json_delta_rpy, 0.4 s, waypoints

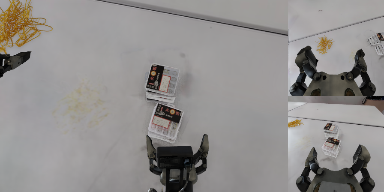R 358 -51 101, 95 19 -23, 20 -98 1, 120. L 463 335 224, 79 -23 -56, -29 -96 -1, 120. Camera 191 -9 1031, 25 5 -97, 18 -98 0

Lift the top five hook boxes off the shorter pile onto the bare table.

{"right": {"position": {"x": -6.4, "y": 17.5, "z": -64.3}, "rotation": {"roll": 0.3, "pitch": -3.0, "yaw": -0.8}}}
